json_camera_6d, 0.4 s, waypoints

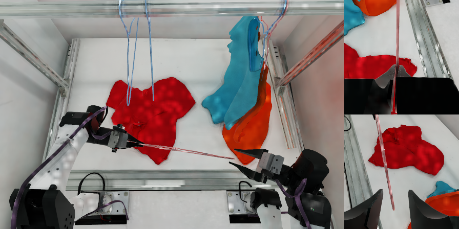R 206 138 643, -89 -33 30, 39 -91 15, 41. L -117 105 711, 95 21 22, -15 95 -26, 4. Camera 900, 1 -35 -94
{"right": {"position": [0.206, 0.138, 0.643], "rotation": [-0.228, -0.253, -0.940, 0.385, -0.910, 0.152], "gripper": 0.041}, "left": {"position": [-0.117, 0.105, 0.711], "rotation": [0.268, -0.210, -0.940, -0.154, 0.954, -0.257], "gripper": 0.004}}

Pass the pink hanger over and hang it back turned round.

{"right": {"position": [0.205, 0.122, 0.617], "rotation": [-0.260, -0.340, -0.904, 0.520, -0.838, 0.166], "gripper": 0.041}, "left": {"position": [-0.182, 0.124, 0.726], "rotation": [0.347, -0.313, -0.884, 0.191, 0.947, -0.260], "gripper": 0.000}}
